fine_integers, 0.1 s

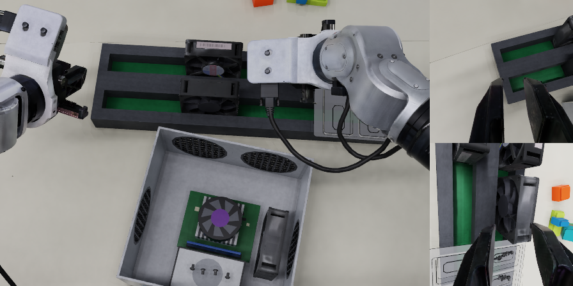R 423 -51 120, 40 29 -87, 90 6 44, 31. L 385 219 154, 69 -23 -69, -31 -95 1, 17. Camera 89 35 721, 34 1 -94, 4 -100 0
42250,-5135,11977,19299,22061,7626,3116,38486,21948,15366,27400,-4251,11747,1702

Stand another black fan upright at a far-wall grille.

43286,-5290,12225,19764,21377,8006,3022,38506,21940,15371,27391,-4236,11730,1781
